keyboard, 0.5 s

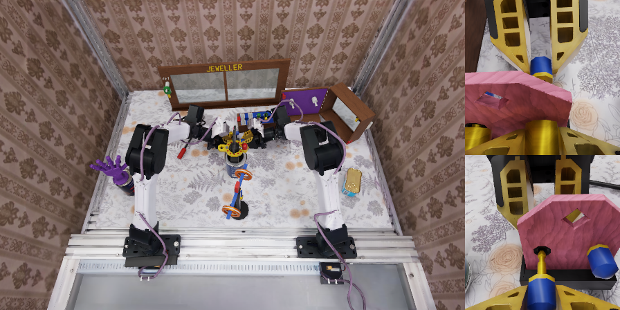R 14 899 595, -94 34 -3, -2 1 100, 15. L -50 898 595, 87 50 1, 0 2 -100, 18. Camera 947, -3 86 50, 100 4 0

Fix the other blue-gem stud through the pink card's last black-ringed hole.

R> a2 f1 s1 x15 L> x18
